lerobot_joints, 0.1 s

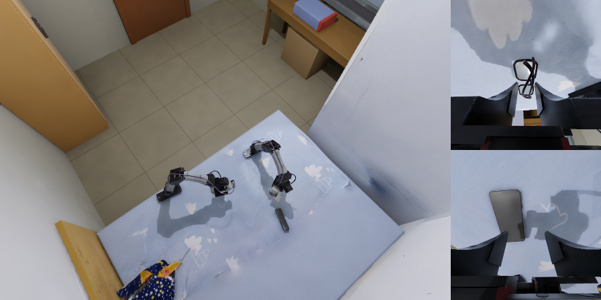R joints 63 109 77 -36 -1 -4, 188 -37 73, 16 35 -92, 92 -39 1, 87. L joints -2 119 90 -66 0 57, 352 418 56, -8 0 -100, -85 -52 7, 38. Camera 731 -286 2039, -38 21 -90, 48 88 0
{"right_j1.pos": 62.7, "right_j2.pos": 108.8, "right_j3.pos": 77.5, "right_j4.pos": -35.9, "right_j5.pos": -1.0, "right_j6.pos": -4.4, "right_grip.pos": 100, "left_j1.pos": -1.7, "left_j2.pos": 119.0, "left_j3.pos": 90.1, "left_j4.pos": -65.9, "left_j5.pos": 0.1, "left_j6.pos": 56.7, "left_grip.pos": 44}

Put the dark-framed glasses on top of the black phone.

{"right_j1.pos": 52.2, "right_j2.pos": 99.3, "right_j3.pos": 71.5, "right_j4.pos": -41.8, "right_j5.pos": -6.1, "right_j6.pos": -15.8, "right_grip.pos": 100, "left_j1.pos": -13.8, "left_j2.pos": 109.4, "left_j3.pos": 80.7, "left_j4.pos": -61.7, "left_j5.pos": 0.3, "left_j6.pos": 52.6, "left_grip.pos": 36}
